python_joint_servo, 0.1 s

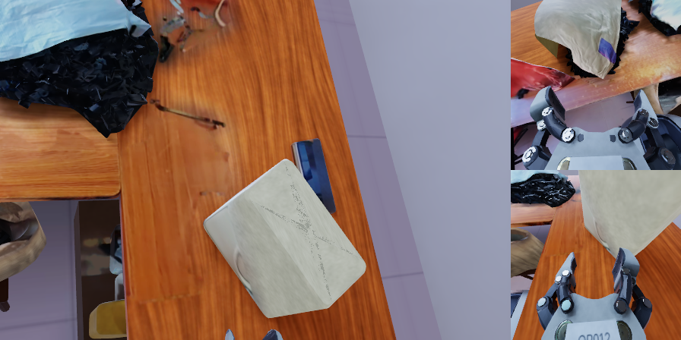R joints -151 -85 142 -101 -67 -42 -20, 146 -529 103, 96 -12 -24, -12 -99 0, 69. L joints 100 -72 -110 -118 57 -24 -62, 454 352 222, 79 -20 -58, -27 -96 -4, 126. Camera 152 -203 869, 32 -43 -84, -16 -90 40
right.servo_j([-2.628, -1.489, 2.479, -1.764, -1.164, -0.725, -0.352])
right.gripper.move(0.069)
left.servo_j([1.741, -1.248, -1.921, -2.067, 0.990, -0.412, -1.077])
left.gripper.move(0.126)

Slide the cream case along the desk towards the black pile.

right.servo_j([-2.636, -1.433, 2.464, -1.687, -1.143, -0.702, -0.403])
